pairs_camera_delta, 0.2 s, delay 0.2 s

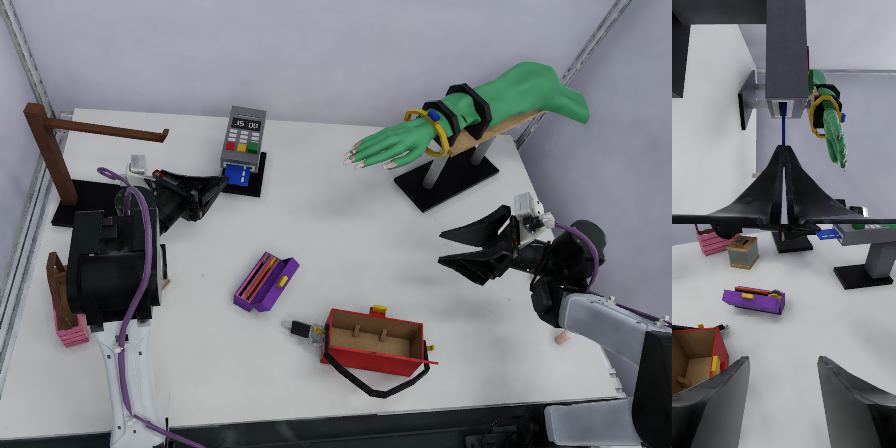R 192 38 835, -96 -28 -5, 19 -77 61, 50. L -223 -85 931, 44 -68 59, 19 -57 -80, 2. Camera 859, 18 -57 -80

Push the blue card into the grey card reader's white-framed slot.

R: position x=+0 y=+0 z=+0 rotation rx=-0.1 ry=+0.0 rz=+0.0 grip=-1 | L: position x=+0 y=-9 z=+6 rotation rx=-0.4 ry=-0.3 rz=-0.5 grip=-2
